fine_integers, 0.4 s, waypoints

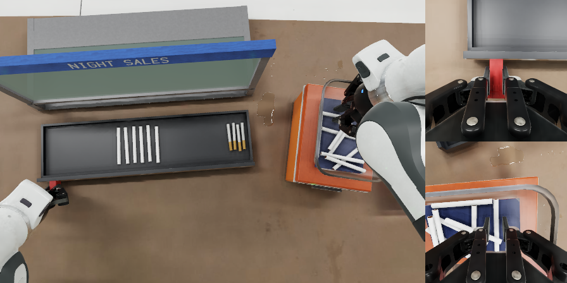R 615 -280 176, 1 12 -99, 97 -22 -2, 23. L 449 401 44, 34 3 -94, 9 -100 0, 18. Camera 446 18 877, 15 -2 -99, 0 -100 2
61452,-27992,17563,-23875,-18985,-1203,2332,44881,40099,4416,-30799,-1327,-5416,1752

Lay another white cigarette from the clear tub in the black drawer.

61434,-27849,16989,-23809,-19150,-1480,2352,44953,40120,4380,-30761,-1157,-5512,0
